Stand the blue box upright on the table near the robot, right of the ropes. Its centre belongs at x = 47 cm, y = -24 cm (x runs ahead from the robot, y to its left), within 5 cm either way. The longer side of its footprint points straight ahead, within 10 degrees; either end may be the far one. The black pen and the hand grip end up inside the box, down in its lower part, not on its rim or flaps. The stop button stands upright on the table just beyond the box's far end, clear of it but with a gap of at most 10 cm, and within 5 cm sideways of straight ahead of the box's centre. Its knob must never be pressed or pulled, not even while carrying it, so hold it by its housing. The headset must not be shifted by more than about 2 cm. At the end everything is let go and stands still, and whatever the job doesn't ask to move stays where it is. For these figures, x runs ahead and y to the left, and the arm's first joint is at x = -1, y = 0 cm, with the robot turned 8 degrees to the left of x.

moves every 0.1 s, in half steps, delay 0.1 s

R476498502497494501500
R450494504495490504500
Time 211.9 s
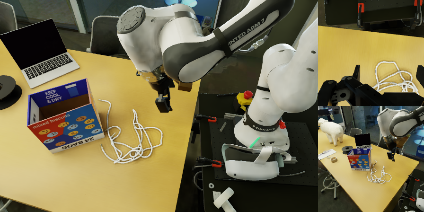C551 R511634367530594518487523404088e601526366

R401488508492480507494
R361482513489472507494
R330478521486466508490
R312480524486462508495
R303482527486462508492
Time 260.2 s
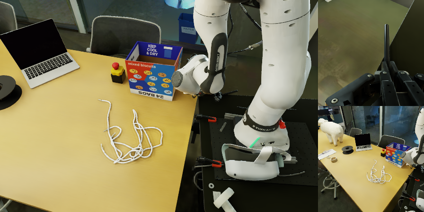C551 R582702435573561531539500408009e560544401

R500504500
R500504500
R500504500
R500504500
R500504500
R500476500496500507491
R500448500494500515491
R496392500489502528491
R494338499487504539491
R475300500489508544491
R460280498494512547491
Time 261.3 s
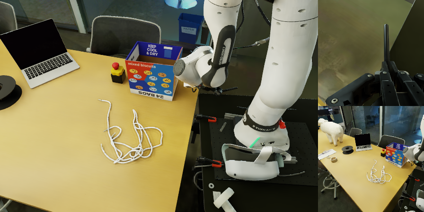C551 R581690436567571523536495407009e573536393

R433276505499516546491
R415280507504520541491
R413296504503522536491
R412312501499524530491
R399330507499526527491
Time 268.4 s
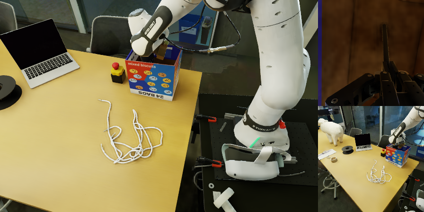C551 R491692459517598497482500402009e551551403

hold
hold
hold
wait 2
R500500500500500500514
R500500500500500500512
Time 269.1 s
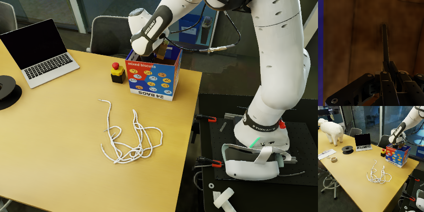C551 R491691459517598497482500402009e551551403

R500500500500500500512
hold
hold
hold
hold
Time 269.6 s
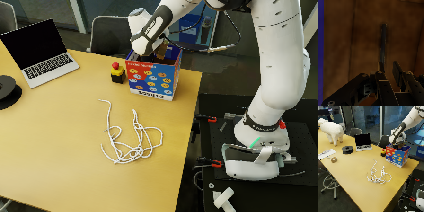C551 R491691459517598497482500402021e552550402

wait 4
R500474500
R500446500
R501394498
R505350496
R508318493
R508304493
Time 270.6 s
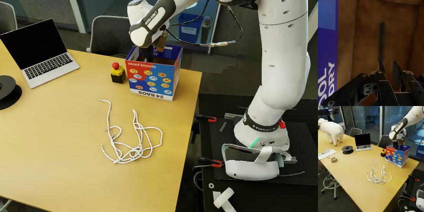C551 R490675460516599496482499402021e558544399

R511304488
R512310484501496494500
R517346441504486493500
R523380403505476491500
R529434363506466490500
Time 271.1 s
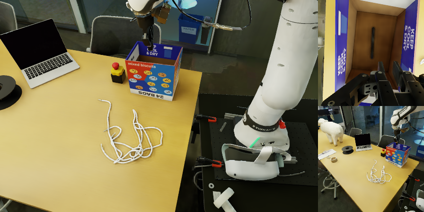C551 R491641453515599496486498401021e573533388

R540476336508460491500
R548500325508458491500
R553510325509458492500
R550510331510458494500
R547508336511460497500
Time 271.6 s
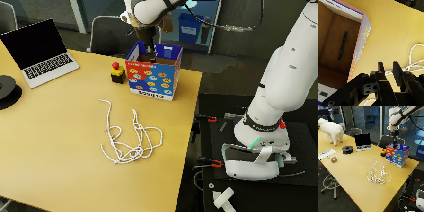C551 R497639414521598501516497401021e587527376

R544506337513460498500
R541506339513460498500
R538506340513462501500
R534506338513464501500
R533506337511464501500
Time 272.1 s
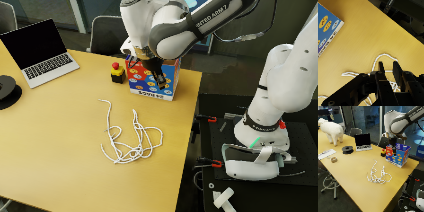C551 R504641384522597509541499409021e598526369

R530506333509466500500
R528506332506466501500
R528508332506466501500
R535510333506466501500
R542514333506466501500
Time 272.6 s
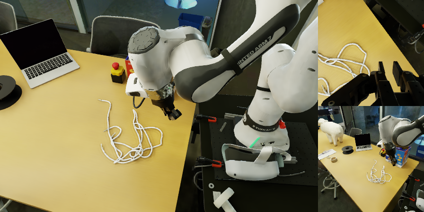C551 R511644351520596517564501424021e603526364

R551520336507464499508
R558526337505464498508
R567536340505464498513
R574542342504464498507
R582550347504464498512
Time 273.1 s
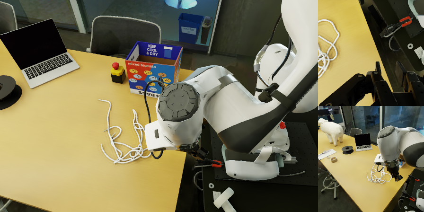C551 R527649318514596526585502447037e603527361

R590552349504466498506
R593554360502468497512
R595552365502470497507
R581546381502474497512
R568538392502478497507
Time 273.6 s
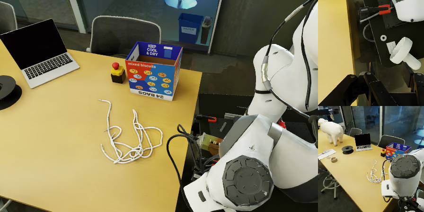C551 R546658298510595530594500467050e599527358

R545528413501484498507
R528522426501488498500
R508514445
R498508460
R491502467
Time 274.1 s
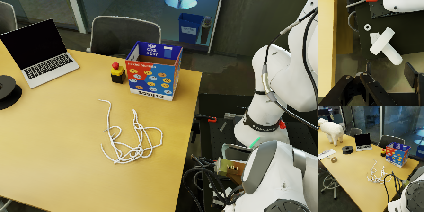C551 R554662289510594531597498477057e594528354

R488500473
R487498474502502505500
R487498474502504505500
R492498477
R497500485
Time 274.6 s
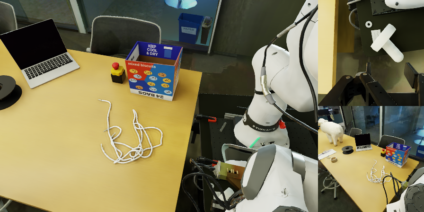C551 R552662286508595531597500476057e591528353

R499500493
hold
R502498505
R501496507
R501496507
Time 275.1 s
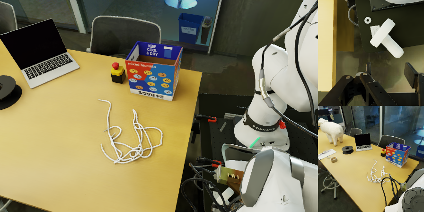C551 R552662285509595531597500475057e589529352

R499496506
R499496506
R498496503
R498496503
R498496503
R499496502
R499496502
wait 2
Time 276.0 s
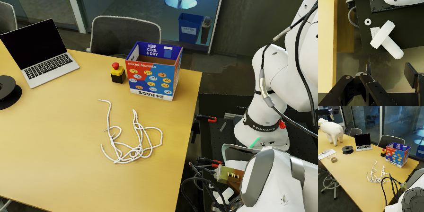C551 R552662286508594532597500475057e589528352

hold
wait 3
R501506510498510499500
R502510517497522501500
R505518532496546502500
R505522544494566503500
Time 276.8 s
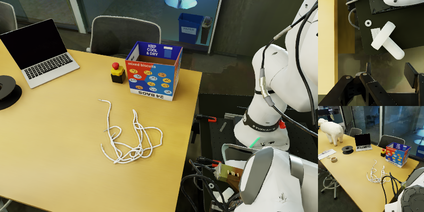C551 R552662288512594531593500463057e590528353

R505528549491576504500
R501530551490580506500
R503540548491574508500
R504548546492568509500
R512566536493550508500
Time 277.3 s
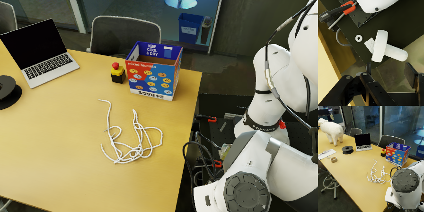C551 R553668296522595522571500429057e593528355

R517582530494534506500
R519590522495520504500
R522594515496512500500
R518582505497508498500
R513570501497506498500
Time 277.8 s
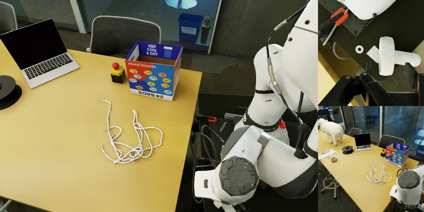C551 R556680302521596518562502421057e589528355

R507550495497506498500
R504534493497506498500
R501522494
R498516495
R497514494
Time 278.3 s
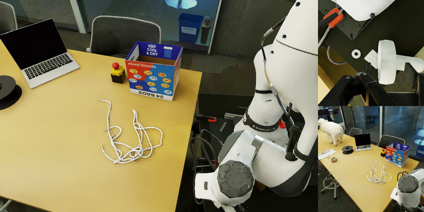C551 R557685302522596518561501421057e582529353

R497514494
R499514497
R501512498
R503508499
hold
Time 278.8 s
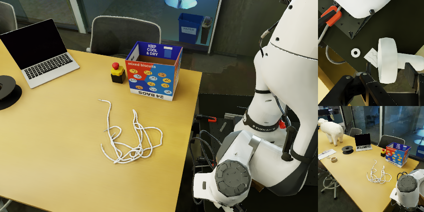C551 R557687302523596516559499419057e580530353

hold
R501496498
R499496497
R498496499
R497496501
